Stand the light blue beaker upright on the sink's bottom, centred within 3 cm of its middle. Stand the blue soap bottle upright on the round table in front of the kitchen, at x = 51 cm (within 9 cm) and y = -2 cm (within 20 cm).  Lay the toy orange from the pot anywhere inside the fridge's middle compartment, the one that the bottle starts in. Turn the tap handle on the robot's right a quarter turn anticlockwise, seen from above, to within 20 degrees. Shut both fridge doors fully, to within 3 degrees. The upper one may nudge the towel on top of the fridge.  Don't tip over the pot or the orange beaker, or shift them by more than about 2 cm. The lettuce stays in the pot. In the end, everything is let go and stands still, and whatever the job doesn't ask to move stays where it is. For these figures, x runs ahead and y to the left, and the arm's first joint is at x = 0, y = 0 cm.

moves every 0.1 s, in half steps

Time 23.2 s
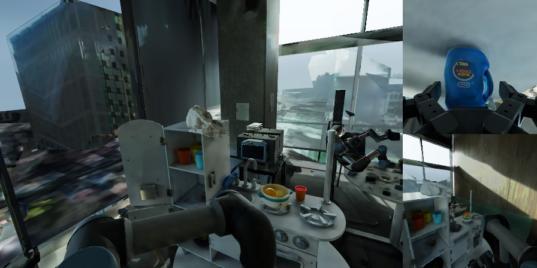C514 R505746437479571567404500470085

R504290411
R493284407
R487316422
R489370445
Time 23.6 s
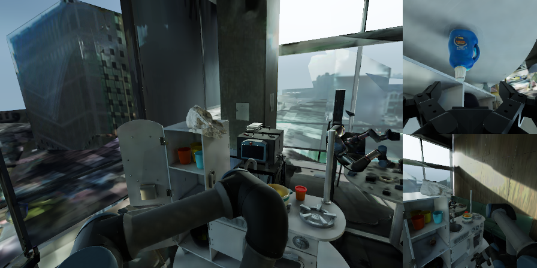C514 R505722427479571567405500470085

R493420466
R498458481
R502478492
R503490496
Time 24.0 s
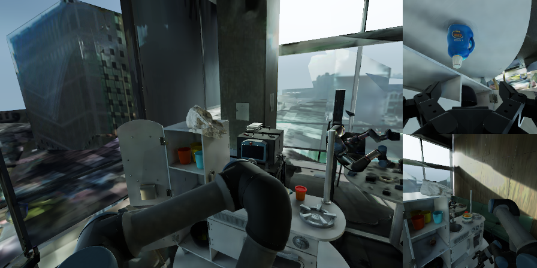C514 R504712423479571567404500470085

R504500501
R504504503
R504508503
R502508502
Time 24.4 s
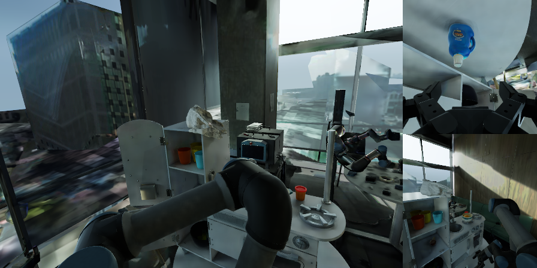C514 R504711423479571568404500471085

R502508502
R498506502
R498504502
R496502501
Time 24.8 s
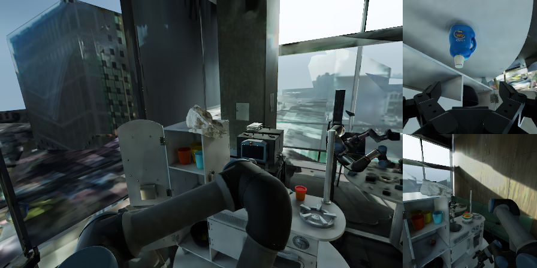C514 R505712423479571568404500471085

hold
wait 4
R500494502
R502482509494500501500
R506460522488502500500
